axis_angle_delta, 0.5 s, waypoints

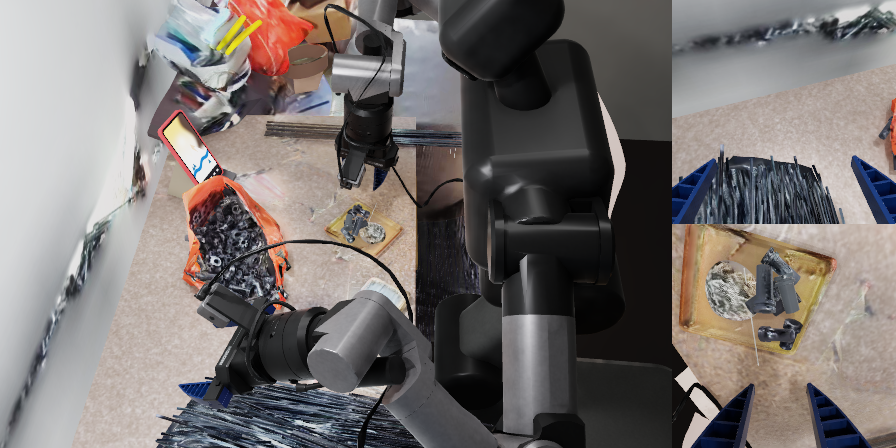R 239 -199 89, 3 -9 -100, 96 -29 5, 40. L 440 316 235, 78 -23 -58, -26 -96 2, 102. Camera 203 860 1133, 6 -67 -74, -100 -8 -1

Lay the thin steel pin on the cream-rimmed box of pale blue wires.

right position: -1.5 0.9 -1.2; rotation: -0.58 0.64 0.51 6.9; gripper: 4.0
